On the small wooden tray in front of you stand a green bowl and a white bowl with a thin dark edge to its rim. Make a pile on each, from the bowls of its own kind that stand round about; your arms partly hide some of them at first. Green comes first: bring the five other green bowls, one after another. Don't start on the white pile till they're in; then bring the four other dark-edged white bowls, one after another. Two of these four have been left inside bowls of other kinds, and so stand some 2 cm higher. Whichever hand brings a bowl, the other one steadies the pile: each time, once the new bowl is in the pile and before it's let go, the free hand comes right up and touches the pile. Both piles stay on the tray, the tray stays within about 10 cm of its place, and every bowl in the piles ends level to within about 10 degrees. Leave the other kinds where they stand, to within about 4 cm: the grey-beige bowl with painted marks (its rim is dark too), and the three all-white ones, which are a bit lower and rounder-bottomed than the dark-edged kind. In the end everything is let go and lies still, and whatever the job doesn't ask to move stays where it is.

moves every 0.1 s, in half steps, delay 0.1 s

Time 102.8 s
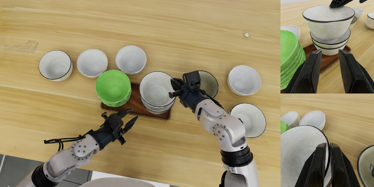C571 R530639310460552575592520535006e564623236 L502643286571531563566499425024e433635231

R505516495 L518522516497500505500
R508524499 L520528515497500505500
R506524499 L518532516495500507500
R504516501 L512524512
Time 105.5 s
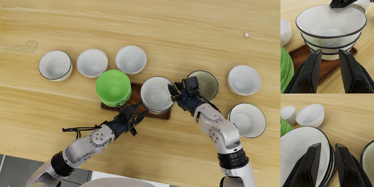C571 R531646310458551575591521536021e564625233 L509651292570538561566499425024e441638238

hold
hold
hold
R504482499 L498498498
R508464497 L495498497
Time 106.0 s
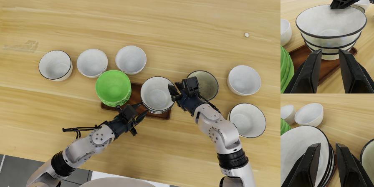C571 R531646309460552575591521535022e564625233 L509651292570538561566499425024e441638238

R521456493500506500500 L491494491
R531458488500510502500 L486492488
R552476481500514502500 L482494488498502502500
R567492475500518502500 L482494488
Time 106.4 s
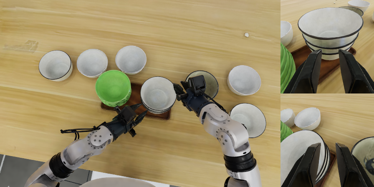C571 R536641308463553577593520531022e566623232 L508649291570536562566500425024e440638237

R560498480500516502500 L486498488
R560492482504516501500 L486498488496502501500
R566496481504518501500 L484498488
R575500475504520501500 L484496488498504500500
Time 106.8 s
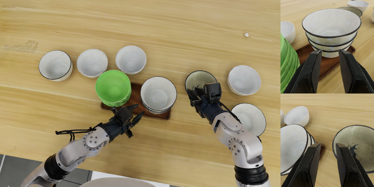C571 R547642303472554579596520520022e569622224 L506648290570537561566500424024e438637237

R578498477504520501500 L486494490
R582498477504520499500 L487492492498506500500
R582498479504522499500 L487490494
R584500476502522498500 L487494494496506501500
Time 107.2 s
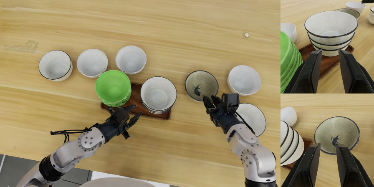C571 R560644298480554582597521509022e571621216 L504646289572536559564500423024e435636236

R586500476502522498500 L489494493498506500500
R586500476504522497500 L487494496498506500500
R586504476504524499500 L489490495498506500500
R587502474504524497500 L490488497498506500500
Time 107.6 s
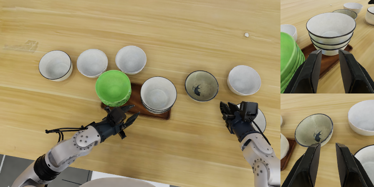C571 R573646293491554584598521497022e571619210 L503644289574536557561500421024e433634236

R589504473502522498500 L490488497498506500500
R589504471502522498500 L488488500498506502500
R589504471500522498500 L490486501498508502500
R581504473500522498500 L490488501498508502500
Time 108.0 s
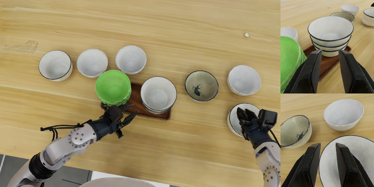C571 R587647288502554584596521485022e571618207 L502641289576535554558500418024e432633237

R562502479499516496500 L492494499496506501500
R550502481500514498500 L490496499e485482506
R546502482500512498500 L490496501498504502500e485482508
R544500484500512498500 L490498503
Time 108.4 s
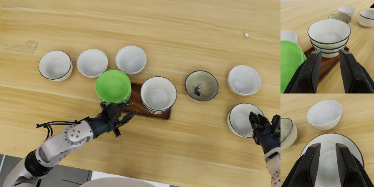C571 R596649285509554584595521476022e572618206 L501639289579535551554500416024e430631239

R540500484499510496500 L494500501
R533500487500508498500 L494500501
R529498490502506498500 L492500503498500500500
R527498490500506498500 L492500503
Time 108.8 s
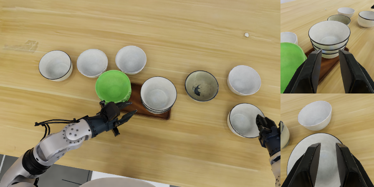C571 R601650283513554583593521471022e572617206 L501638289579535550553500415024e429630240

R525496492499506496500 L492500503498502502500
R525496492499506496500 L490502503
R521494493 L490504503
R518494496 L490504503
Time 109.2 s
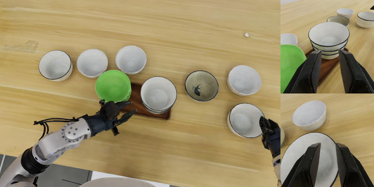C571 R604650282516555582593520468022e572617206 L501637289580534549552500415024e429629241

R512492498 L492506503
R510492499 L492506501
R508492499 L494504501e492490501
R508492499 L496502501
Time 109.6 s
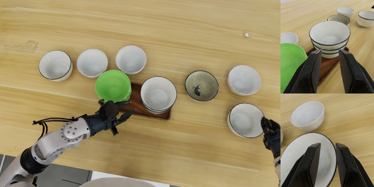C571 R605650281516554582593520468022e572617206 L500637289580535549552500415024e429629241

R506496497
R504498499
hold
hold
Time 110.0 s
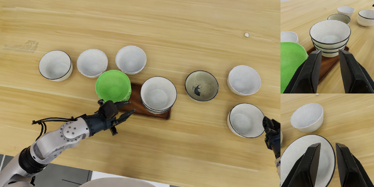C571 R606649281517554583593519468022e572617206 L500638289580536549552499415024e428628241

hold
hold
hold
R500508500
R502516502
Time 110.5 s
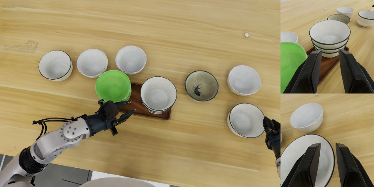C571 R606649281518554582593519468022e572617207 L500638289580536548552499415024e428628241

R503532504
R502546502
R500544500
R500536500
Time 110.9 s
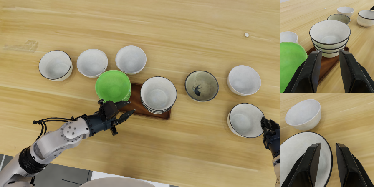C571 R607654282518553583593519468022e571619208 L500638289580536549552499415024e428628241

R498522500
R498514498
R496506501500500502478
R496506501500500502478
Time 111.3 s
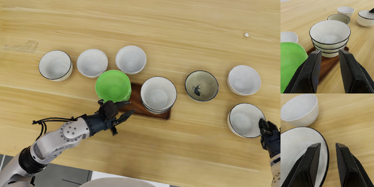C571 R607657282518554582593519468017e571620209 L500638289580536549552499415024e428628241

R496506501500500502489
R496506499498500502495
R496506499498500502495
R496506499498500502495
